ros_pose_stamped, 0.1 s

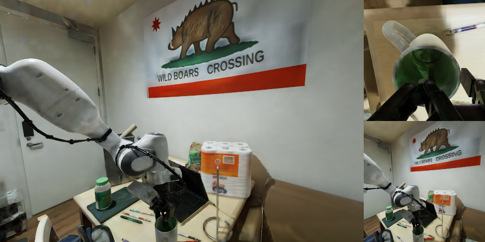R 559 -223 143, -1 -4 -100, 0 100 -4, 40. Camera 233 -629 599, 74 66 -12, 66 -75 -2
pose: {position: {x: 0.5593, y: -0.2232, z: 0.1432}, orientation: {x: 0.002, y: -1.000, z: 0.021, w: 0.003}}
gripper: {position: 0.0402}

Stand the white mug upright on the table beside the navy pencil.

pose: {position: {x: 0.5565, y: -0.2206, z: 0.1899}, orientation: {x: 0.002, y: -1.000, z: 0.020, w: 0.000}}
gripper: {position: 0.0400}
